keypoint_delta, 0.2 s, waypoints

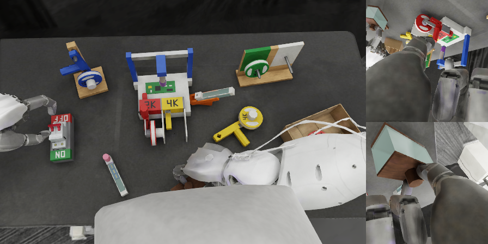R 11 735 126, -29 94 -20, 57 0 -82, 17, tips -37 -81 197, -35 -105 194, -16 -72 106, 1 -77 95, 21 -84 84. L -291 611 242, 37 91 19, 14 -26 96, 34, tips -46 74 198, -44 117 198, -17 71 106, 1 78 96, 18 81 87. Camera 840, 0 93 37, 100 0 0

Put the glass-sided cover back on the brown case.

R539486502507500491493500510t500500500l500500500 L500500500501499504500501496t500500500i500499500
